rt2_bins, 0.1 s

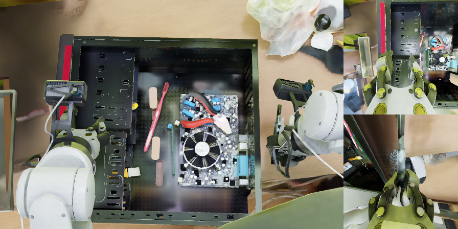R 292 -209 174, 4 19 -98, -40 -90 -19, 15. L 450 142 232, 61 -19 -77, -30 -95 0, 40. Camera 196 47 1079, 25 -8 -96, -29 -96 0

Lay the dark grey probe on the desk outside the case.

0 131 125 110 128 128 128 255 128 111 120 133 139 122 196
